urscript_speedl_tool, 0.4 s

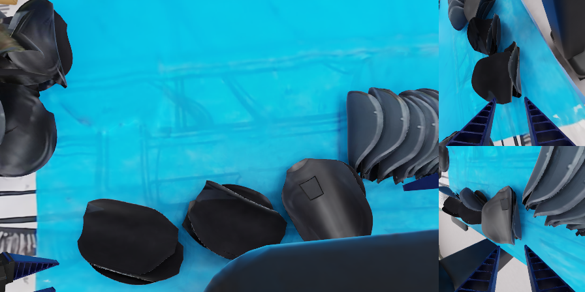R 296 686 142, -61 80 -1, 77 59 24, 40. L -248 709 5, 70 67 26, -21 53 -82, 45. Camera 849, 0 96 28, 100 0 0

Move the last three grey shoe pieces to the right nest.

halt
